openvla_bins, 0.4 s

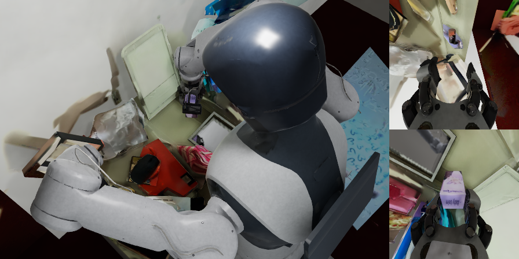R -13 -113 1442, 0 52 86, -100 -8 5, 52. L -355 178 1218, -20 34 92, -69 62 -38, 59. Camera 1319, 0 -52 -86

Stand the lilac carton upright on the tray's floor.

114 138 140 128 132 134 23 128 128 128 128 128 128 126
